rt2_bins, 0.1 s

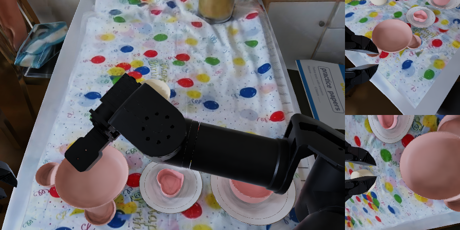R 459 -108 118, 47 3 -88, 58 75 33, 23. L 295 120 145, 15 -37 -92, -62 69 -38, 23. Camera 16 -203 699, 64 0 -77, 0 -100 0

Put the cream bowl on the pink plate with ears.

0 142 122 124 133 138 111 191 128 128 128 128 128 128 190
